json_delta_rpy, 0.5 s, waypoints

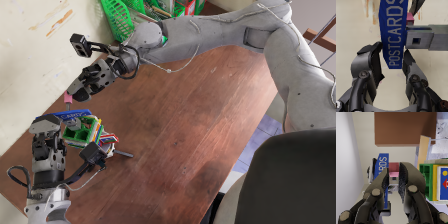R 544 -168 391, 54 84 1, 1 1 -100, 13. L 534 -78 418, 48 -88 -1, -1 0 -100, 27. Camera 229 -14 903, 12 -34 -93, -94 -34 0

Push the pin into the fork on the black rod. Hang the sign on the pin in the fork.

{"right": {"position": {"x": -5.5, "y": 6.9, "z": -3.0}, "rotation": {"roll": 0.0, "pitch": 0.3, "yaw": 0.0}, "grip": 0.00}, "left": {"position": {"x": 0.0, "y": -0.1, "z": 0.2}, "rotation": {"roll": -0.1, "pitch": -0.1, "yaw": 0.0}, "grip": 0.00}}
